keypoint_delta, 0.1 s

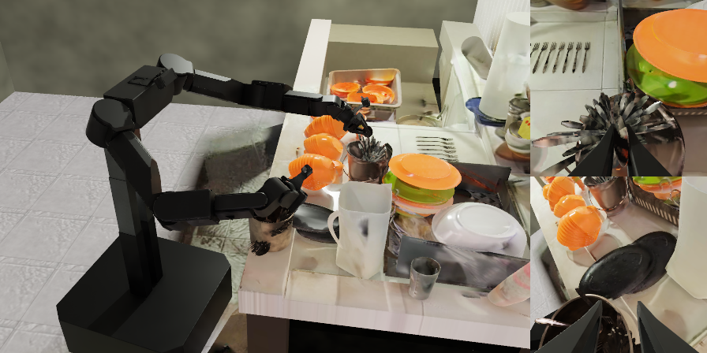R 106 989 1333, 43 61 66, 66 29 -70, 36. L 389 1000 1760, 80 58 -17, -20 -1 -98, 11. Camera 1189, 0 56 83, 100 0 0

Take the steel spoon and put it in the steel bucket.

R499507499494503501499506494 L500511491499502509495502487
